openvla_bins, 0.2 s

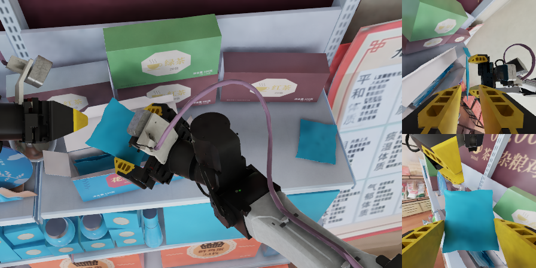R -116 8 741, -85 -29 43, 42 -87 24, 82. L -199 -21 699, 87 -2 49, 49 -1 -87, 28. Camera 856, 4 -51 -86

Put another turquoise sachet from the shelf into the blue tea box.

128 128 128 128 128 128 210 137 127 137 129 126 126 64
